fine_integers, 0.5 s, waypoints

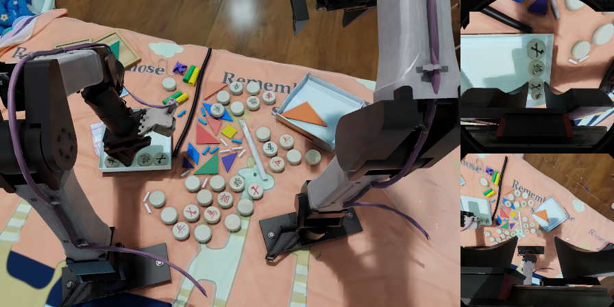R 276 -253 319, 45 -1 -89, -2 -100 1, 87. L 255 151 32, -29 -23 -93, -95 17 25, 36. Camera -123 4 716, 43 -11 -90, -24 -97 0
27595,-25324,31923,30426,-212,7317,8700,25467,15051,3156,18123,-20891,-268,3579

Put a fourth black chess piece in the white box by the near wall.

27593,-25320,31937,30424,-212,7329,8700,25446,15093,3061,18111,-20869,-340,4916
